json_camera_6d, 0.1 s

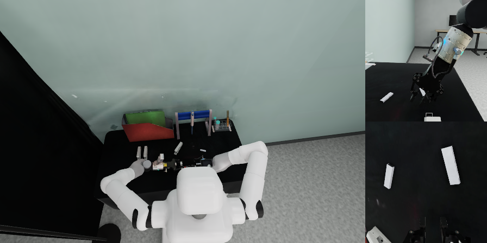R 139 314 1287, -8 17 98, 8 98 -17, 22. L -12 322 1219, 98 -1 21, 14 78 -61, 32. Camera 1247, -2 -62 -79
{"right": {"position": [0.139, 0.314, 1.287], "rotation": [0.993, -0.069, 0.096, 0.085, 0.983, -0.166], "gripper": 0.022}, "left": {"position": [-0.012, 0.322, 1.219], "rotation": [0.155, -0.627, -0.763, 0.140, 0.779, -0.612], "gripper": 0.032}}

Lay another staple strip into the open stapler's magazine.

{"right": {"position": [0.147, 0.280, 1.304], "rotation": [0.999, 0.007, 0.041, 0.005, 0.961, -0.277], "gripper": 0.022}, "left": {"position": [-0.012, 0.322, 1.219], "rotation": [0.153, -0.628, -0.763, 0.139, 0.778, -0.613], "gripper": 0.032}}
